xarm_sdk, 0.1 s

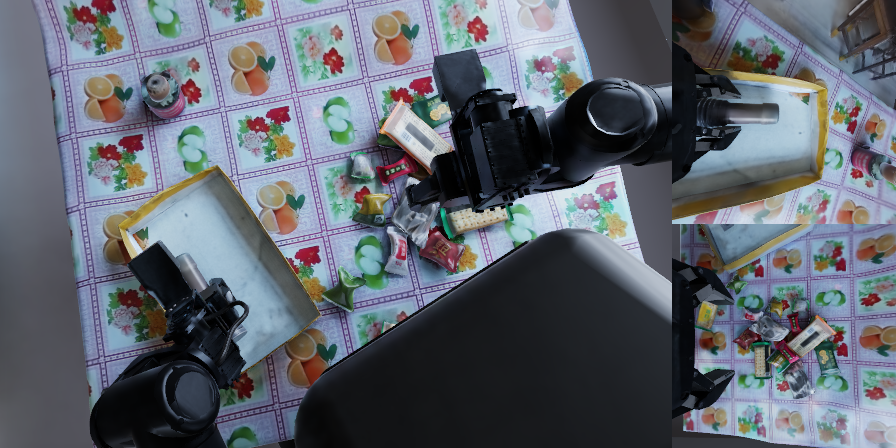R 235 -190 181, 0 0 -100, -34 -94 0, 89. L 314 180 39, 42 4 -91, 8 -100 0, 42. Camera 159 36 890, 17 -10 -98, -51 -86 0
right.set_servo_cartesian([235.0, -189.7, 180.7, 179.8, -0.2, -19.7])
right.set_gripper_position(713)
left.set_servo_cartesian([313.8, 180.2, 39.3, -179.8, -25.0, 4.3])
left.set_gripper_position(333)

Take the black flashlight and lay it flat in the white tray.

right.set_servo_cartesian([234.9, -189.6, 180.7, 179.7, -0.1, -19.7])
right.set_gripper_position(720)
left.set_servo_cartesian([313.6, 180.2, 31.5, -179.8, -24.9, 4.4])
left.set_gripper_position(4)
